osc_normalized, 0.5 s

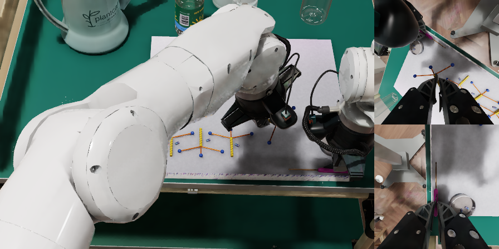R 516 -237 31, -1 0 -100, 100 2 -1, 8. L 572 -113 97, 19 -26 -95, -56 76 -32, 5. Camera 26 14 870, 56 1 -83, 4 -100 1

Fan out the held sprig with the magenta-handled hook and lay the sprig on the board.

[0.008, 0.011, 0.005, 0.000, 0.000, 0.000, 0.46, 0.003, 0.003, -0.019, 0.043, -0.053, -0.099, 1.00]
